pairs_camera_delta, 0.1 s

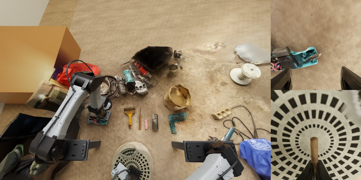R -18 482 677, 2 36 93, 49 -82 31, 7. L -235 206 929, 0 38 92, 96 25 -10, 59. Camera 1059, 0 -37 -93

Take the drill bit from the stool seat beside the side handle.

R: position x=-3 y=-4 z=-10 rotation rx=+0.2 ry=+0.0 rz=-0.1 grip=-7 | L: position x=+0 y=+0 z=+0 rotation rx=+0.0 ry=+0.0 rz=+0.1 grip=+1
